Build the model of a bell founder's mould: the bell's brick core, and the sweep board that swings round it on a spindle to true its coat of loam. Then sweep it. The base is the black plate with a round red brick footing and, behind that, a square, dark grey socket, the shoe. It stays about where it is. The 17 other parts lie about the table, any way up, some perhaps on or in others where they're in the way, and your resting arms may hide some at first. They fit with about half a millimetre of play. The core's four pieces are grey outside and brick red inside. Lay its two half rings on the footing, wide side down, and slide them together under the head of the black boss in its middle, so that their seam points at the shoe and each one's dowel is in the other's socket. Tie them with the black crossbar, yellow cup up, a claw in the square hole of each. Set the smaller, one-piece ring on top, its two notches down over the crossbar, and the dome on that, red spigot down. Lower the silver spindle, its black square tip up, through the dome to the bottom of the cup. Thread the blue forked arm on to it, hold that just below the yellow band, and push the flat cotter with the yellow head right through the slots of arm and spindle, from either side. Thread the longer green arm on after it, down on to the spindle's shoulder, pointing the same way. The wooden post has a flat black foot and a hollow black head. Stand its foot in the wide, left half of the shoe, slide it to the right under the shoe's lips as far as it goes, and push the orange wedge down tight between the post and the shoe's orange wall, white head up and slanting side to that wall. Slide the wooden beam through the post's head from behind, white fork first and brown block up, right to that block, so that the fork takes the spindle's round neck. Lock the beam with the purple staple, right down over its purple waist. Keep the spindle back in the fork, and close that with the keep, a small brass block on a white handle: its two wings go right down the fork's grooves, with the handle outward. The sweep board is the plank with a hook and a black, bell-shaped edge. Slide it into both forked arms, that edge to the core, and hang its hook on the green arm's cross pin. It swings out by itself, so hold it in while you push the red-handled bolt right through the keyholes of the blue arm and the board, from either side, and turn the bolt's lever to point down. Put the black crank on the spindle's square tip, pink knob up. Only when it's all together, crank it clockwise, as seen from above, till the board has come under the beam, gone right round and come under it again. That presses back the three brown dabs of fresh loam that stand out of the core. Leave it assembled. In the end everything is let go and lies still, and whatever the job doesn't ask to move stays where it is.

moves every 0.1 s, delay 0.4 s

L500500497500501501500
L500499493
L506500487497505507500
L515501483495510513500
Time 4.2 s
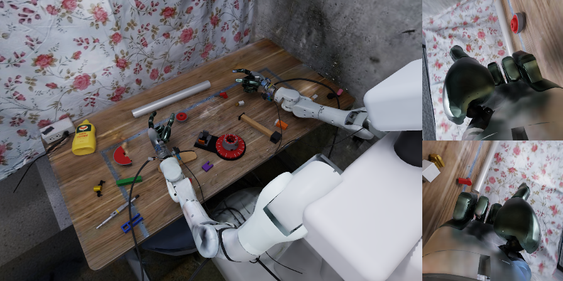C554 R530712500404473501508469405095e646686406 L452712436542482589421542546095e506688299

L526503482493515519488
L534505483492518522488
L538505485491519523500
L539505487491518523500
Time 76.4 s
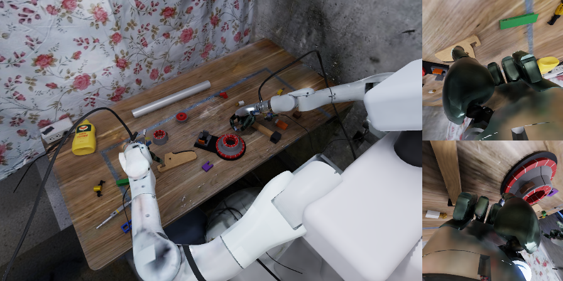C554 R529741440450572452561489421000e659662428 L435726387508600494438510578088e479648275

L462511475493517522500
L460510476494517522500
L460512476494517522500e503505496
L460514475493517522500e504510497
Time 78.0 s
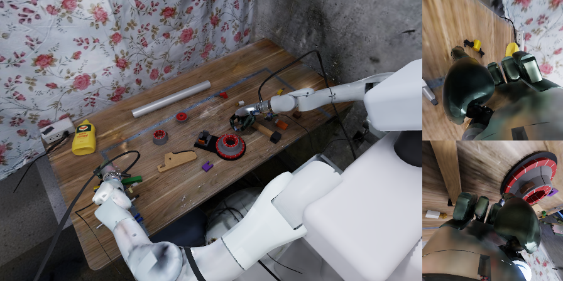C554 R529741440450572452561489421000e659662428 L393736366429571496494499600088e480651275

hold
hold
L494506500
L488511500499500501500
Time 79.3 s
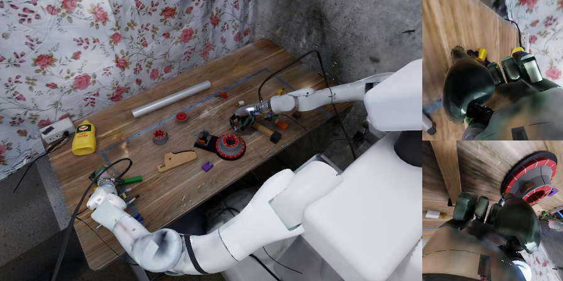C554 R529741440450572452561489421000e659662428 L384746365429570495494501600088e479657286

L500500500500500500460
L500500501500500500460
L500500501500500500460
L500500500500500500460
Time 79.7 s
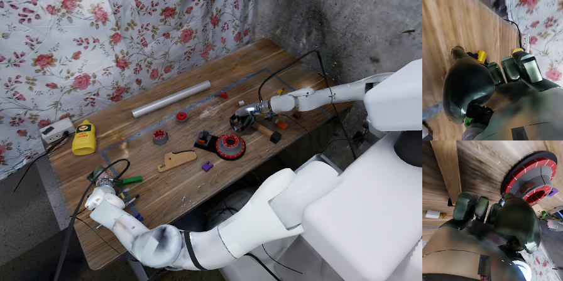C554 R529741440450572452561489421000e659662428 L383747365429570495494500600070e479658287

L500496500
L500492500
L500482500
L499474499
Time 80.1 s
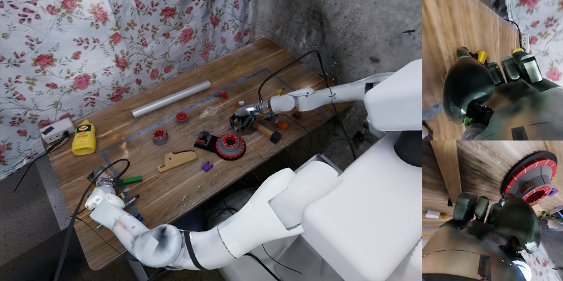C554 R529741440450572452561489421000e659662428 L383746366429570495494500600069e479657287

L498471500
L498472499
L500483499
L499493499
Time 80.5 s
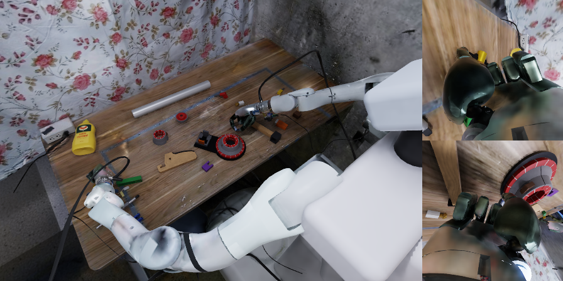C554 R529741440450572452561489421000e659662428 L383741366429570495494500600069e479655285

hold
hold
hold
hold
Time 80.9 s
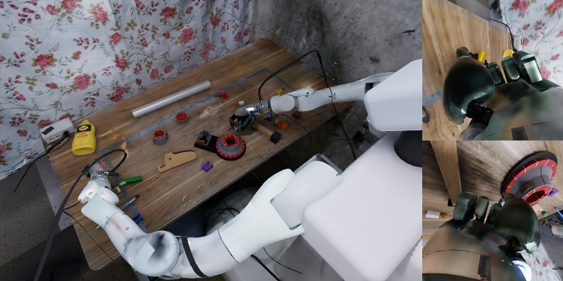C554 R529741440450572452561489421000e659662428 L383734366429570495494500600069e478650281

L500478500
L500455500
L497438501
L497437501
L499463500
L498485500e500498499
Le501505501
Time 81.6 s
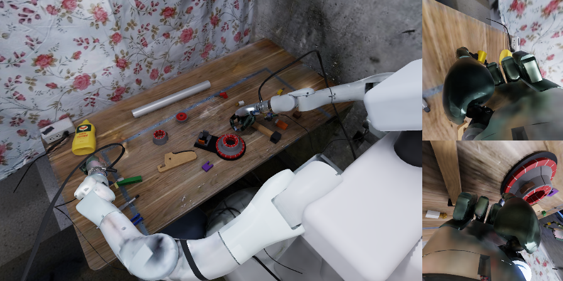C554 R529741440450572452561489421000e659662428 L383718366430571495493500600069e477645278

hold
hold
hold
L500499501e500500501
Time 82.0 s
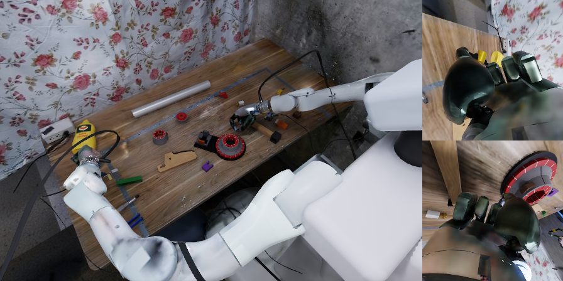C554 R529741440450572452561489421000e659662428 L383712366429570495494501600069e476640276

L503500504501500499490e500501501
L508501509503500497490e500502501
L512502514505500495490e501504501
L516503519507500494490e501506501
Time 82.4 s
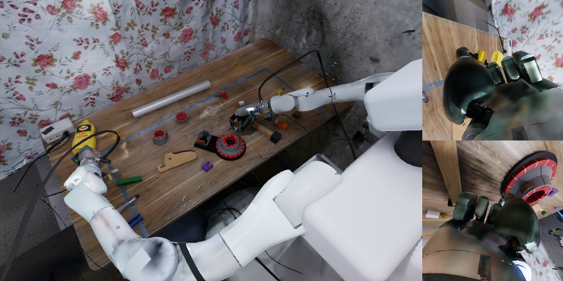C554 R529741440450572452561489421000e659662428 L383712366429570495494500600069e477641276

L520503522508500493490e502507501
L523503525509499492490e502508500
L527504527510499490490e503509500
L529503529511499489490e503510500
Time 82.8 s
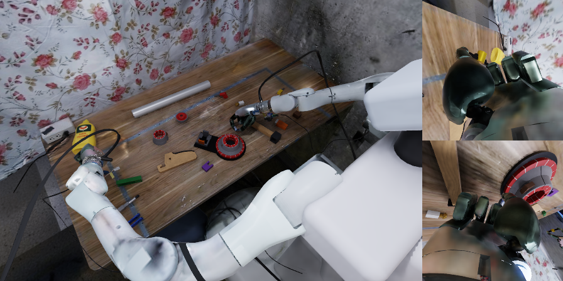C554 R529741440450572452561489421000e659662428 L387713370433574499493495600069e477642276

L531502530512498488490e504511500
L533500531514498486490e504512500
L536499531514498485490e505513500
L536498530514497484490e505514500
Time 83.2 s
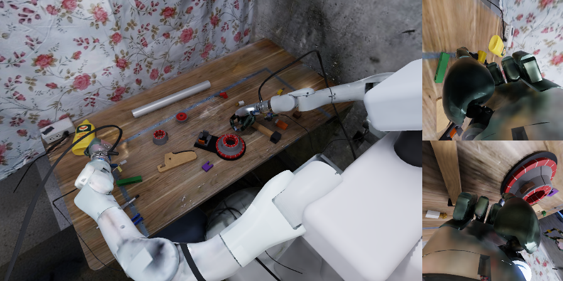C554 R529741440450572452561489421000e659662428 L397714380444582509490482598069e478646277

L536496530514496482490e506514500
L535495528515495480490e506515500
L534493527515495479490e507515500
L534493525514494478490e508516499
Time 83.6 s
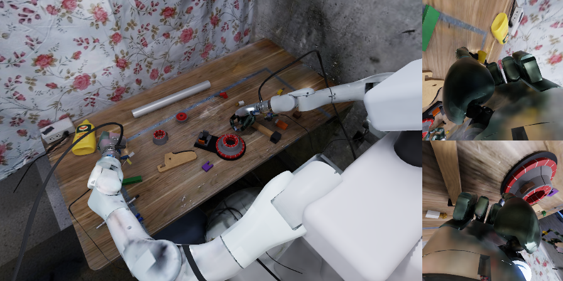C554 R529741440450572452561489421000e659662428 L412712395464589527478464591069e480651277

L533492523514494477490e509517499
L531491521514493475490e510517499
L529492518514493474490e511517498
L527493515513493473490e511517498
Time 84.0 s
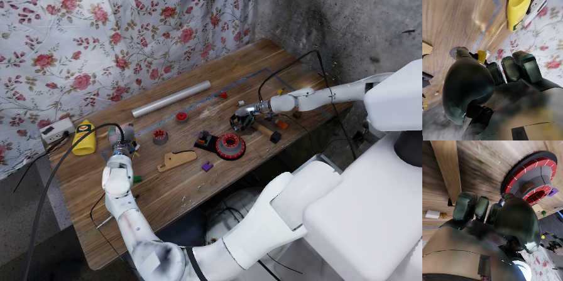C554 R529741440450572452561489421000e659662428 L423709404486590542461456581069e482656277

L526494513512492471490e512517498
L524495511511492470490e513517497
L524497509511493470490e514517497
L522498507511493469490e514516497
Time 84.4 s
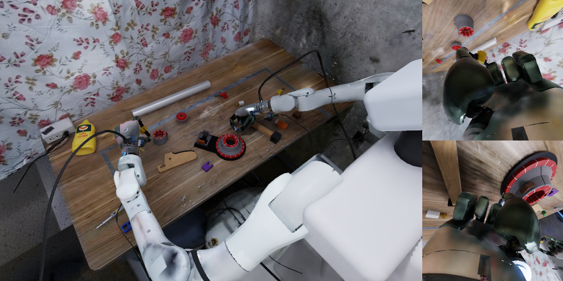C554 R529741440450572452561489421000e659662428 L435705412516578561434463565069e486663276

L521500505510494468490e515516497
L522502503509494468490e516516496
L522502502508494467490e517515496
L523503502508495467490e517515496
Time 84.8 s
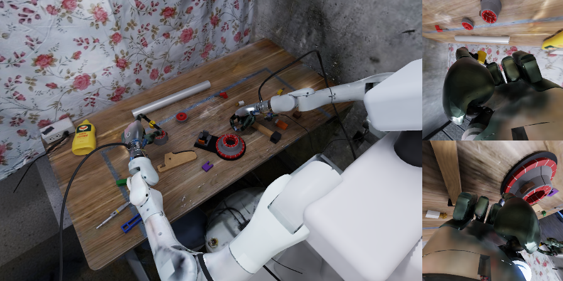C554 R529741440450572452561489421000e659662428 L443703416536558573417484554069e491668276

L523503501508496467490e517514496
L524503500508497467490e517514496
L524502499508498467490e518513496
L524501499508498467490e518512495
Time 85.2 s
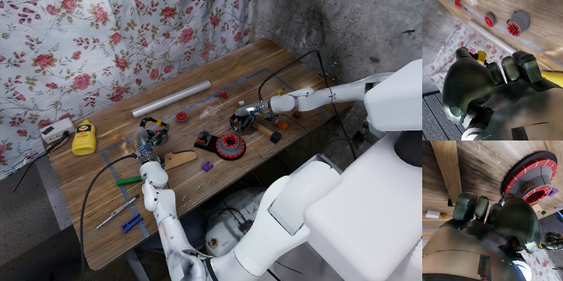C554 R529741440450572452561489421000e659662428 L452704417551523583414523546069e497675274

L524500499508498467490e518511495
L525498498508499468490e519511495
L525496498508500469490e519510495
L523493497509500470490e519509495
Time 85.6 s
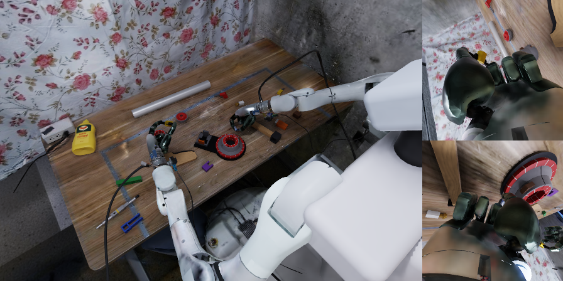C554 R529741440450572452561489421000e659662428 L461704417551488585432556548069e504679273

L522491497509500471490e518508495
L520490496509500472490e518508495
L519488496509501473490e518507495
L517487495509501474490e517506496
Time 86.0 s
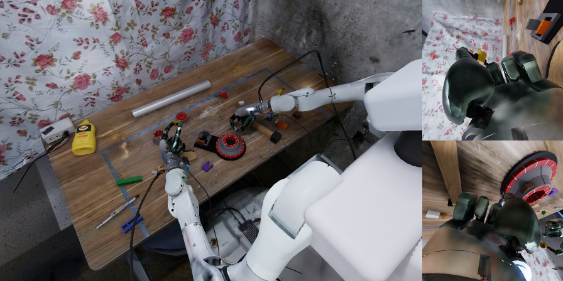C554 R529741440450572452561489421000e659662428 L469703417540461583458572555069e510683272

L514486494510501476490e516505496
L512485493510501478490e516505496
L509485493509500479490e515504496
L507484493508500480490e515504496
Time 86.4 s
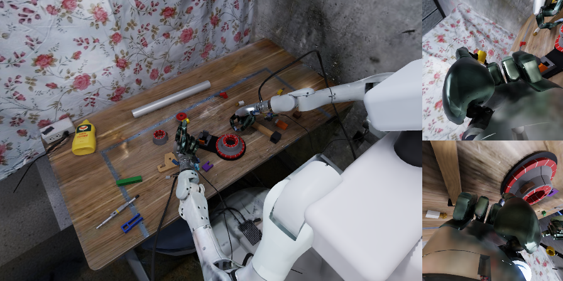C554 R529741440450572452561489421000e659662428 L477698415518436575492575566069e517686270

L506485493508501482490e514503497
L504486493508500484490e512503497
L502487493508500486490e511502497
L502488493507500487490e510502497
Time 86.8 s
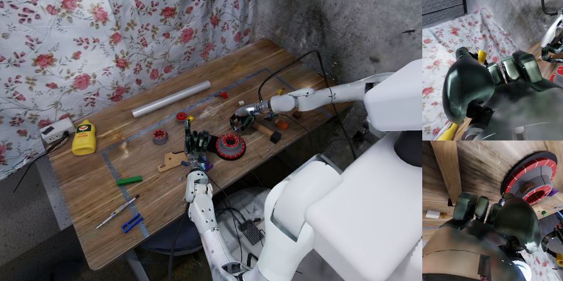C554 R529741440450572452561489421000e659662428 L481693413500426567512566574069e522687269

L501490493506500489490e509501497
L499491494505500491490e508501498
L499493495504500493490e506501498
L498494496503499495490e505501498
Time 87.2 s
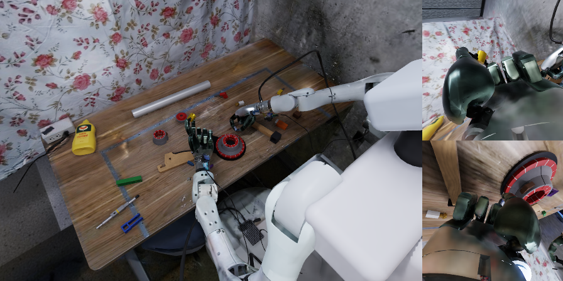C554 R529741440450572452561489421000e659662428 L482687411483420558527553581069e526688268

L499496497502499497490e503500499
L499497498e502500499
hold
hold
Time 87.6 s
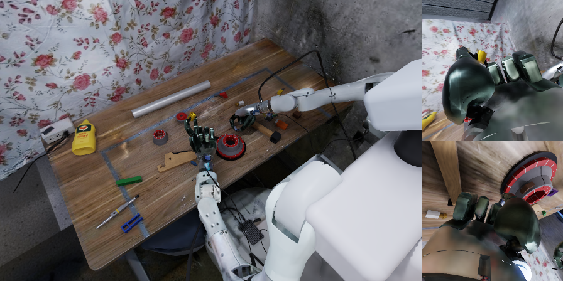C554 R529741440450572452561489421000e659662428 L482685409476419554531547583069e528688267

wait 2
L498510500
L498518500
L500521501
L501511501
L500508501
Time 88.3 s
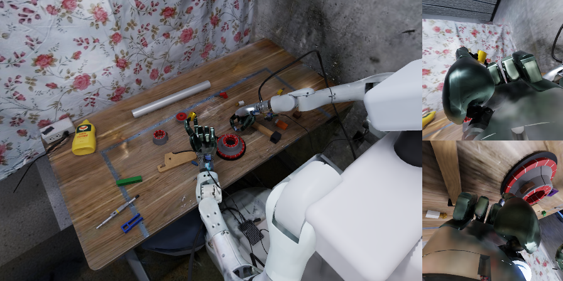C554 R529741440450572452561489421000e659662428 L482685409475419553531545584069e529689267

L500508501
L500510502
L500508502
L500507501
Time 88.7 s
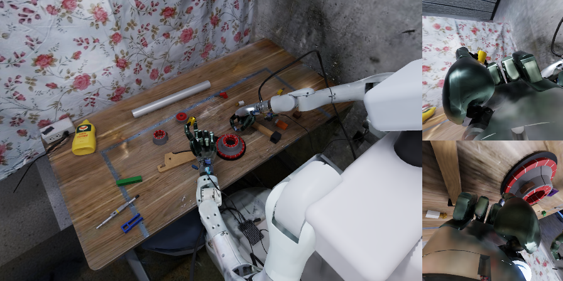C554 R529741440450572452561489421000e659662428 L482692408475419553531545583069e528689269

L500507501
L501507501
L501505502
L500502502
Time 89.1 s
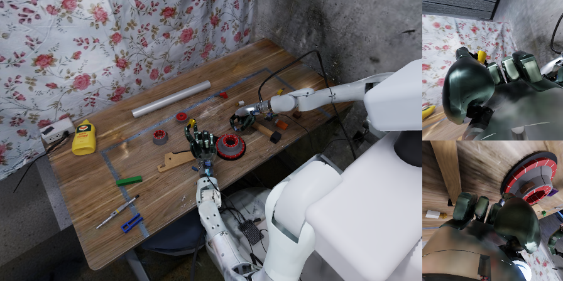C554 R529741440450572452561489421000e659662428 L482695409475419553531545583069e528690269

hold
hold
hold
hold
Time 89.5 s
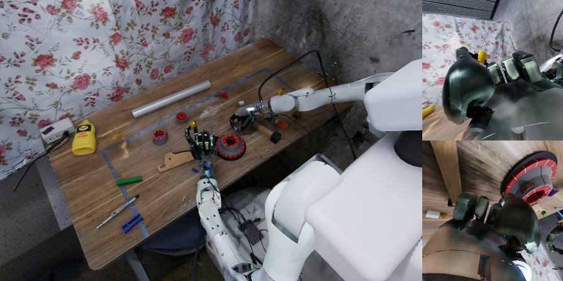C554 R529741440450572452561489421000e659662428 L482697409475420554531546583069e528690270

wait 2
R501497501
R502495502
R500486503500498501500
R498480502500497502500
R490466500501495506540
R483457496501493508540
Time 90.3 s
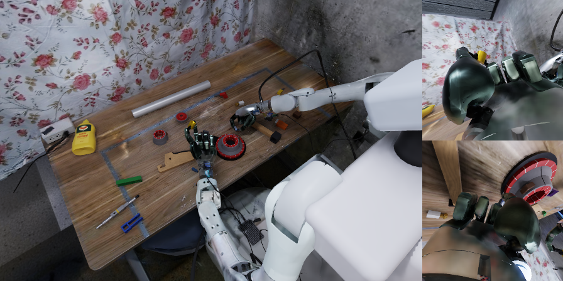C554 R530741440450572452560489421000e660661428 L482697409475419553531545583069e528690271

R474450492502491510527
R470448489502489512506
R466449485502488512500
R465451486501489512500
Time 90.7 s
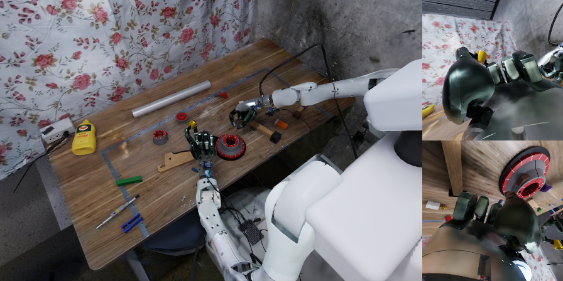C554 R527730440449569449566493425035e661658429 L482697409475419553531545583069e528690271

R463453485501489512500
R463456484502489512500
R461458482502489512500
R460461480502490512500
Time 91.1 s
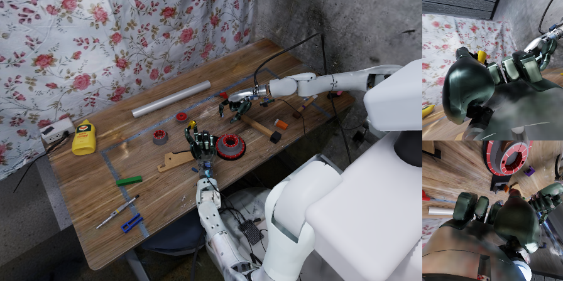C554 R515710434447562442577506436040e657657432 L482697409475419553531545583069e528690271

R464471481501492510500
R470481481501493507500
R480493487500496504500
R488498490500498502500
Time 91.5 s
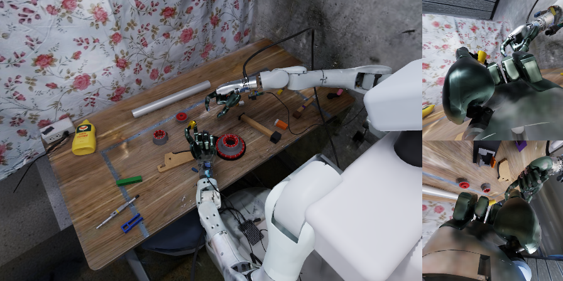C554 R497691426447554435584523450040e646659434 L482697409475419553531545583069e528690271

R494503495
R496502495
R498501498
hold
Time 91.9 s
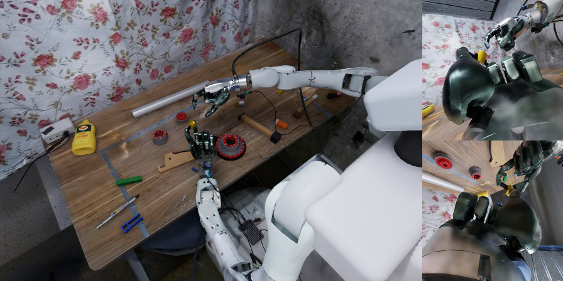C554 R490688421447551432585527455040e639662434 L482697409475419553531545583069e528690271

hold
hold
R495504493500501502500
R491508488501502503500
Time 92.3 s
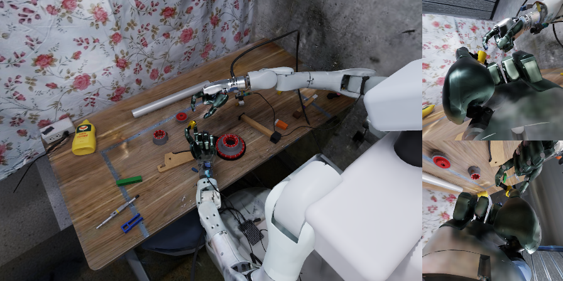C554 R489688420447551433584528454040e638663433 L482697409475419553531545583069e528690271

R490512483
R491511485500500501500
R492508489
R495508493
R495506494
R496505495
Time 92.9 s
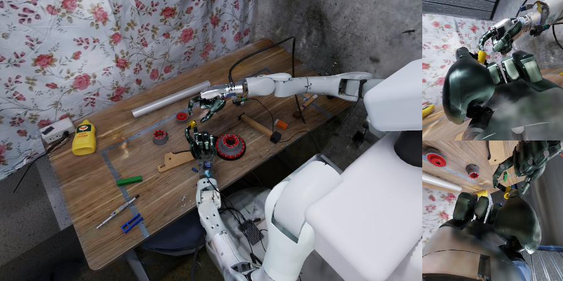C554 R486691415444550434583531454040e636665432 L482697409475419553531545583069e528690271

R496505495
R497505496
R497505495
R496505495
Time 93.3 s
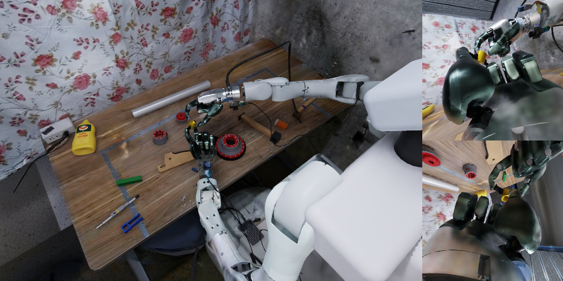C554 R483694413444550434583531454040e633667431 L482697409475419553531545583069e528690271

R497504496
R500503499
R501502501500501500460
R501501500500501500460
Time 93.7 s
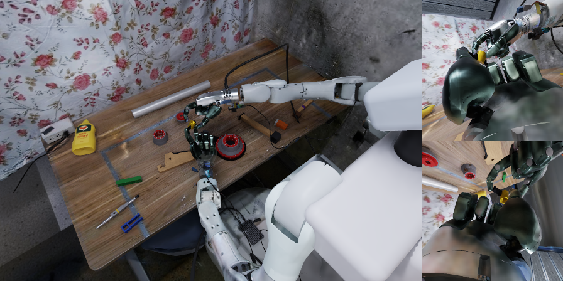C554 R482695411444550434583531454040e632668430 L482697409475419553531545583069e528690271

R501500500500500500482
R501500500500500500482
R500500500500500500482
hold
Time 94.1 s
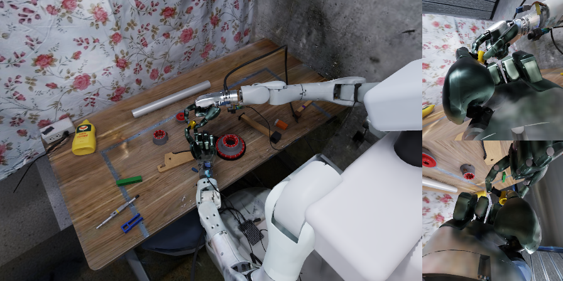C554 R482695411444550434583531453022e632668430 L482697409475419553531546583069e528690271

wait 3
L500499500499500500524
L500499500499500500524
L500500499500500500519
L500503498
L500503499
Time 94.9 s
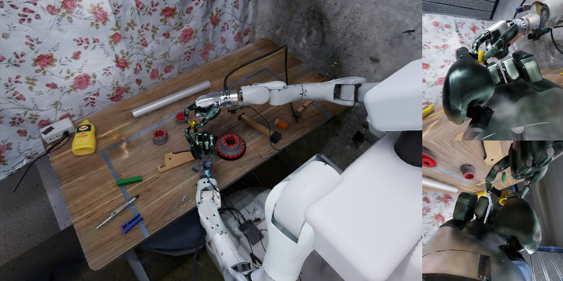C554 R482695411444550434583531453022e632668430 L482696409475419554531546583076e528690271

hold
hold
L503508495
L505516489
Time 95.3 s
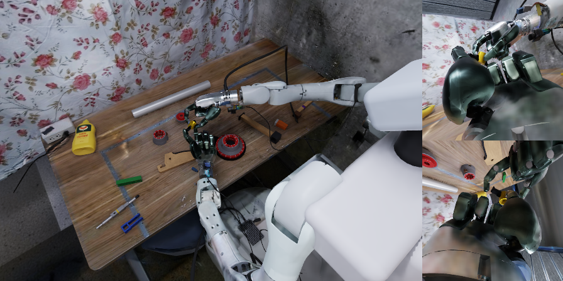C554 R482695411444550434583531453022e632668430 L482696409475419553531545583087e528690270

L509529482
L512537478
R503498500 L508527486
R506497499 L504512495
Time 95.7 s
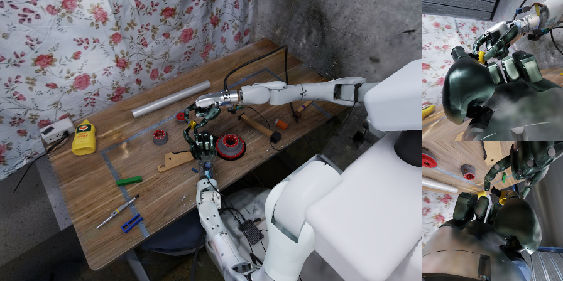C554 R482695411444550434583531453022e632668430 L482699407475419553531545584087e529690270

R510496499
R512495500500500499490
R514494500501500499490
R514494500501499498490
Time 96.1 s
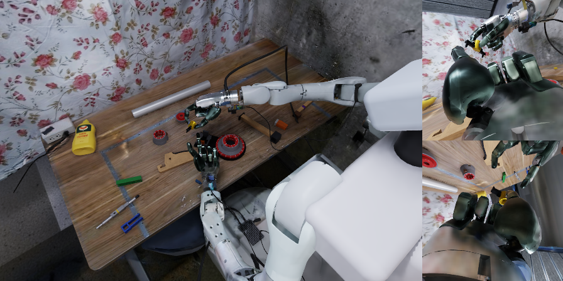C554 R483695411444550434583531453022e633668430 L485708402475420554531546583087e530689268

R515497500502499498490 L501502498500501501500
R516498502502500498490 L503504497499502502500
R517500502502500497490 L506506500497505508500
R518502501502499496490 L509505504496508513500
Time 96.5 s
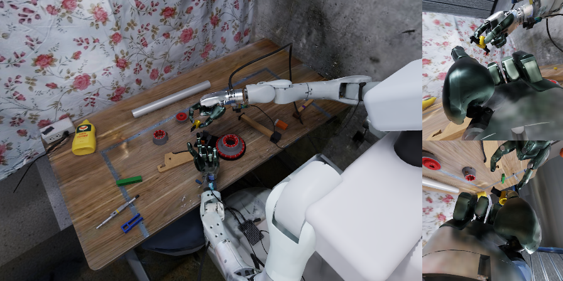C554 R489694410446552434584530454022e639666431 L485708401475419554531546583087e529689268

R519503502503499495490 L507502509494511517500
R520504503504499495490 L507498513494513520500
R520506503504499495490 L506496515494514521500
R520507504504499495490 L505495516494513521500
